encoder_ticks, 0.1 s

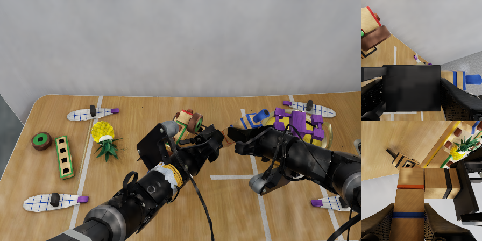R joints -25 77 -26 86 57 80, 296 -81 160, 64 63 -43, -46 77 44, 31. L joints -24 64 -13 26 -35 -78, 267 -11 163, 75 -59 -29, -7 -51 86, 65. Camera -51 43 661, 60 0 -80, 0 -100 0
1763,2923,1747,3027,2691,2957,31,1777,2774,1897,2345,1649,1160,65

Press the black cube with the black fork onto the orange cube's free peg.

1769,2920,1751,3021,2718,2964,19,1815,2779,1886,2445,1643,1085,53
